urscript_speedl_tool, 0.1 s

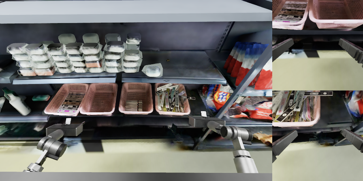R 393 727 483, 6 70 71, 100 0 -8, 92. L -396 746 455, -2 68 73, 100 1 1, 92. Base. Camera 871, 0 70 71, 100 0 0

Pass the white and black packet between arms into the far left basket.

speedl(in_tool([0.000, 0.000, 0.000, 0.00, 0.00, 0.00]), a=5) # right
rq_move(0) # right
speedl(in_tool([0.000, 0.000, 0.000, 0.00, 0.00, 0.00]), a=5) # left
rq_move(0) # left
set_base([0.044, 0.012, 0.00])
